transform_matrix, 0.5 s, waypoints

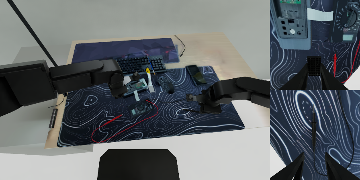R 441 -299 52, 1 0 -100, 99 -15 1, 40. L 496 102 91, -4 -2 -100, -92 -40 4, 23. Base. Camera 221 25 601, 51 0 -86, 0 -100 0
right matrix: 0.152 0.988 0.010 0.441 0.988 -0.152 -0.003 -0.299 -0.002 0.010 -1.000 0.052; gripper: 0.040
left matrix: 0.398 -0.917 -0.036 0.496 -0.917 -0.398 -0.019 0.102 0.003 0.040 -0.999 0.091; gripper: 0.023
base: 0.000 0.000 0.000

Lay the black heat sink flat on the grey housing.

left matrix: 0.373 -0.925 -0.075 0.550 -0.928 -0.371 -0.035 0.065 0.005 0.083 -0.997 0.070; gripper: 0.011
